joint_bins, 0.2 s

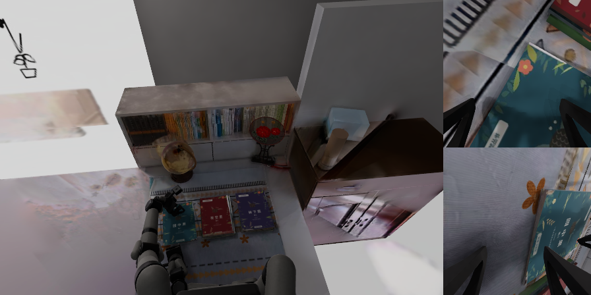R joints 4 -5 -80 -87 -99 65 -56, 330 207 34, 62 16 -77, 74 20 64, 61. L joints -32 13 -8 -49 -20 18 -64, 597 205 28, 26 -52 -82, -82 -57 10, 90. Camera -113 -13 1204, 70 -4 -71, -8 -100 -3

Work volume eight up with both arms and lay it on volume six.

128 128 128 128 128 128 128 171 135 134 121 117 135 132 131 253
